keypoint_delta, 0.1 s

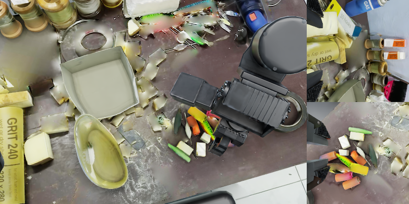R 153 677 137, 0 100 0, 44 0 90, 28. L -376 623 112, 0 57 82, 100 0 0, 82. Camera 767, 0 95 31, 100 0 0

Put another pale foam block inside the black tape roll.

R500500499497501497501500505
